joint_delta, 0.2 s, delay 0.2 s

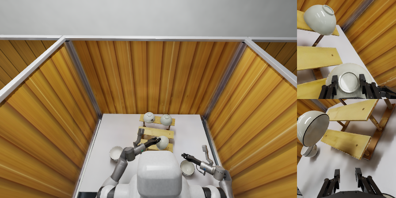R joints -39 35 19 -111 54 34 45, 319 -226 163, 58 75 -31, 44 -61 -66, 29. L joints 1 22 20 -122 -71 41 11, 410 -19 244, 59 -76 -27, -46 -59 66, 41. Camera -94 50 1219, 69 0 -72, 1 -100 0

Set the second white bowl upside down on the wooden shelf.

R357565622465338457488501 L372456702511676612701459
